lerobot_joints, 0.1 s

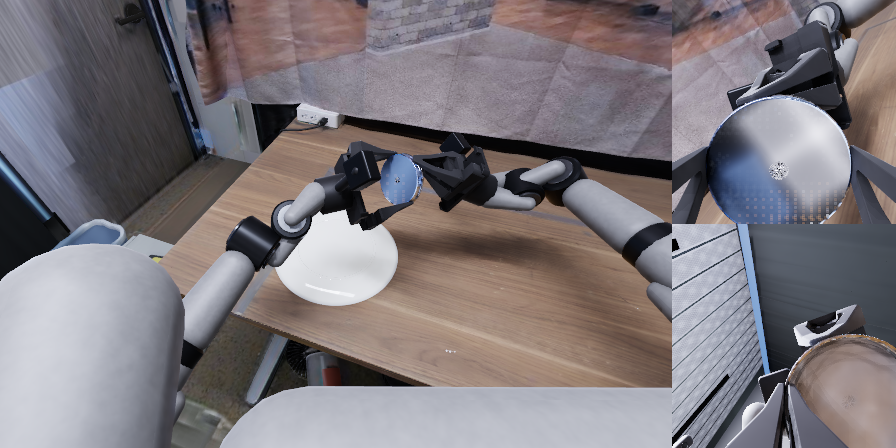R joints -27 37 -24 -79 92 71 -69, 501 -68 235, 1 91 42, 11 41 -90, 3. L joints 3 32 -18 -125 -1 -10 -42, 494 -38 205, 34 -94 -2, -79 -27 -55, 84. Torso joints 694. Base. Camera 64 60 544, 70 0 -72, 0 -100 0
{"right_j1.pos": -27.4, "right_j2.pos": 36.7, "right_j3.pos": -23.6, "right_j4.pos": -79.4, "right_j5.pos": 91.7, "right_j6.pos": 70.9, "right_j7.pos": -69.0, "right_grip.pos": 4, "left_j1.pos": 3.0, "left_j2.pos": 32.5, "left_j3.pos": -18.4, "left_j4.pos": -125.3, "left_j5.pos": -1.2, "left_j6.pos": -10.4, "left_j7.pos": -41.7, "left_grip.pos": 93, "t1.pos": 693.9, "forward.pos": 0.0, "left.pos": 0.0, "turn_left.pos": 0.0}

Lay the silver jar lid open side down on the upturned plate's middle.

{"right_j1.pos": -27.3, "right_j2.pos": 37.0, "right_j3.pos": -23.8, "right_j4.pos": -79.8, "right_j5.pos": 92.9, "right_j6.pos": 70.8, "right_j7.pos": -68.1, "right_grip.pos": 24, "left_j1.pos": 3.0, "left_j2.pos": 32.4, "left_j3.pos": -18.5, "left_j4.pos": -125.2, "left_j5.pos": -1.3, "left_j6.pos": -10.5, "left_j7.pos": -41.7, "left_grip.pos": 83, "t1.pos": 693.9, "forward.pos": -0.2, "left.pos": 0.1, "turn_left.pos": 0.0}
